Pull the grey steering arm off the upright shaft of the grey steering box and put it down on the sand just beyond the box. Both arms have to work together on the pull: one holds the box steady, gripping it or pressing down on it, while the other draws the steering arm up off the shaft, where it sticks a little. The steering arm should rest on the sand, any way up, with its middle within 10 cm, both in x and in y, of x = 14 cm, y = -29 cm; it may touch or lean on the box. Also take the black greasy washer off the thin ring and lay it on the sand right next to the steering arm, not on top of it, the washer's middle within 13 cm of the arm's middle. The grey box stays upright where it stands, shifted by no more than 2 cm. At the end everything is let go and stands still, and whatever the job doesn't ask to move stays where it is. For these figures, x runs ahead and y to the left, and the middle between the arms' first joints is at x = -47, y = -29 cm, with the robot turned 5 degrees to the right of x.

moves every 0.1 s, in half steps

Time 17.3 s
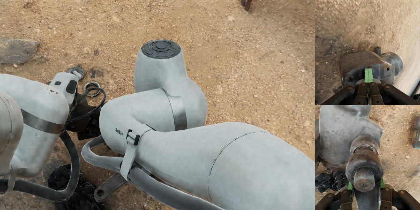C562 R497735335494596474568485429045e543611257 L476748364565575510568436534001e431612279

R497462508511500491490 L499520492
R497456510511500489490 L499522492
R495450510513500491490 L497524490
R495446512513500491490 L497526490
R495440512513500493490 L497526488
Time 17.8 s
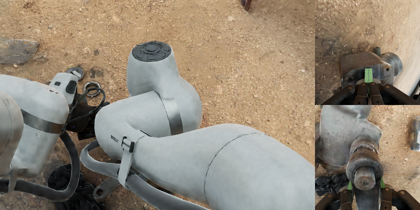C562 R497735336499597477568483429045e542611257 L476748365566574511568435534001e431612279

R493436513513500493490 L497526488
R493434515514500495490 L497526488
R493430515514500495490 L497526488
R493426515516500495490 L497526488
R493422515516500495490 L497526488
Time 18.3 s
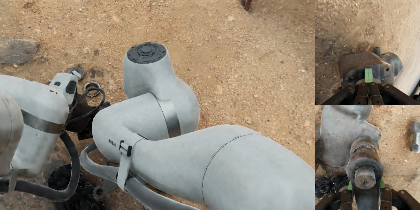C562 R498735336501597477569483429044e542611257 L476748365566574511568435534001e431612279

R491420517516500495490 L497526488
R491416517516500495490 L497526488
R491412517518500495490 L497526488
R492410519517500493490 L497526488
R492406519517500493490 L497526488
